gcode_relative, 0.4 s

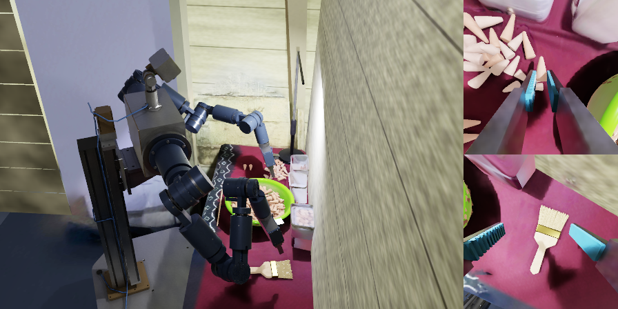R 315 -429 127, 33 1 -95, -2 -100 -2, 92. L 541 35 56, 22 -22 -95, -27 -95 16, 15. Camera -249 -1392 1275, 31 76 -56, 93 -38 0

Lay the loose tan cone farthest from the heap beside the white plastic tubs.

T2 G91 G1 X8.0 Y-29.3 Z2.4 A-2.1 B-4.6 C-13.6 S8.2
